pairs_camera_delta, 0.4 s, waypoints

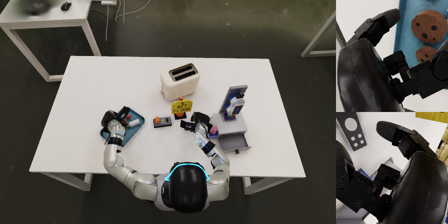R 136 75 1111, -25 48 84, 6 -86 50, 51, tips 2 53 133, 0 116 129, -40 45 61. L -257 39 1091, 46 10 88, 68 60 -42, 76, tips -8 -40 132, -10 -129 135, -41 -42 56. Camera 1046, 0 -50 -87

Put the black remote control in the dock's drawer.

R: position x=-2 y=+15 z=+27 rotation rx=+0.4 ry=+0.3 rz=+0.7 grip=-4 thumb thumb_x=+0 thumb_y=-1 thumb_z=+0 index index_x=+0 index_y=+0 index_z=+0 middle middle_x=+0 middle_y=+0 middle_z=+0 | L: position x=+0 y=+0 z=+0 rotation rx=-0.1 ry=+0.0 rz=+0.0 grip=+5 thumb thumb_x=+0 thumb_y=+0 thumb_z=+0 index index_x=+0 index_y=+0 index_z=+0
